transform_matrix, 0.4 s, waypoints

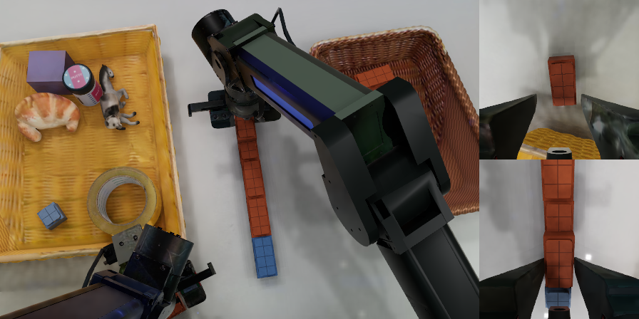R 470 -96 40, -1 -1 -100, 11 99 -1, 31. L 227 86 58, 4 -3 -100, -19 98 -3, 47. Camera 210 -22 802, 25 -6 -97, -24 -97 0
right matrix: -0.994 0.111 -0.008 0.470 0.111 0.994 -0.007 -0.096 0.007 -0.007 -1.000 0.040; gripper: 0.031
left matrix: -0.981 -0.191 0.044 0.227 -0.192 0.981 -0.027 0.086 -0.038 -0.035 -0.999 0.058; gripper: 0.047

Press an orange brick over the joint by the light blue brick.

right matrix: -0.994 0.112 -0.009 0.470 0.112 0.994 -0.007 -0.096 0.008 -0.008 -1.000 0.040; gripper: 0.000
left matrix: -0.962 -0.274 -0.011 0.228 -0.274 0.962 0.011 0.087 0.008 0.013 -1.000 0.050; gripper: 0.046
